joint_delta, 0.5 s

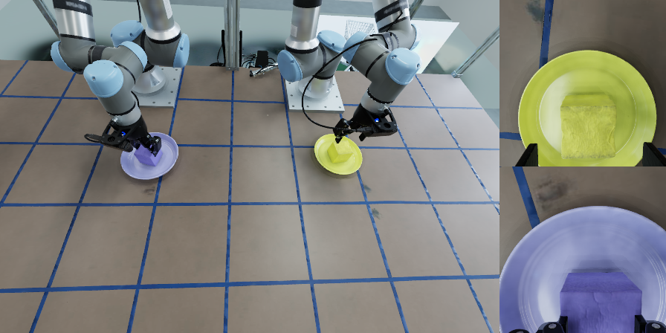R joints 82 -89 140 -144 -90 8, 379 -285 54, 0 0 -100, -27 -96 0, 52. L joints -61 -79 -140 -50 90 21, 351 414 108, 0 0 -100, 12 -99 0, 87. Camera 814 22 708, -50 6 -86, 2 100 6

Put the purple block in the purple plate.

R500507504489500500536 L500500500500500500501
